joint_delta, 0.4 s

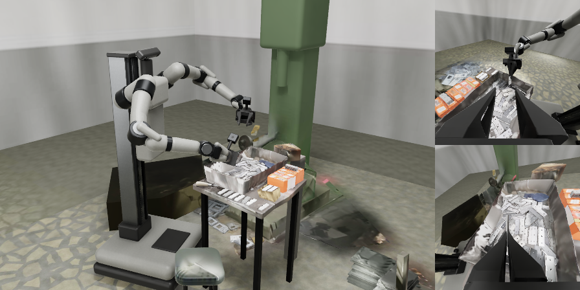R joints -29 49 -45 -103 36 13 -52, 433 -6 137, -3 90 -44, 98 -7 -19, 2. L joints -37 76 -49 -103 62 -16 -62, 433 168 260, 14 -96 -23, -98 -17 7, 36. Camera 985 -1639 832, -34 88 -34, 93 36 0

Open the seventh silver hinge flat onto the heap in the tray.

R418417447528484707527499 L498503499499504509500501
